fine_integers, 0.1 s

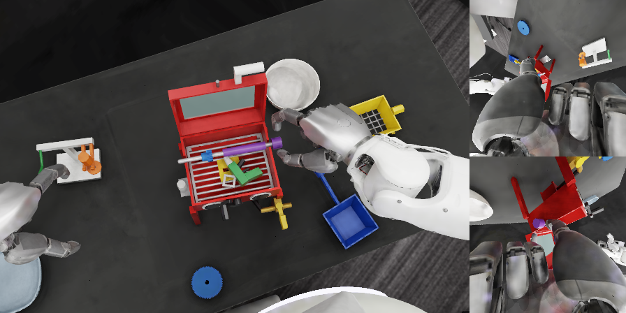R 461 -131 175, 33 49 -81, -94 25 -23, 33, tips -52 -74 199, -48 -114 199, -24 -75 100, -4 -78 94, 14 -85 84. L 440 250 280, -2 -21 -98, 99 -11 0, 96, tips -63 45 199, -65 159 197, -22 76 100, -2 78 94, 15 87 84. Camera 225 53 964, 29 -11 -95, -37 -93 0
46126,-13052,17501,-16073,19490,2397,3328,-5165,-7402,19865,-4788,-11393,19869,-2428,-7549,9981,-432,-7794,9367,1430,-8531,8401,44035,25047,28048,22279,19875,-2357,9598,-6250,4532,19858,-6538,15905,19656,-2216,7612,9992,-226,7817,9392,1471,8720,8413

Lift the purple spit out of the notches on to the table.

46351,-12496,16598,-16073,19483,2418,3418,-5165,-7403,19865,-4788,-11393,19869,-2428,-7549,9981,-432,-7793,9367,1428,-8534,8399,44030,25047,28051,22285,19888,-2369,9600,-6251,4531,19858,-6539,15906,19656,-2216,7611,9993,-225,7816,9393,1471,8720,8413
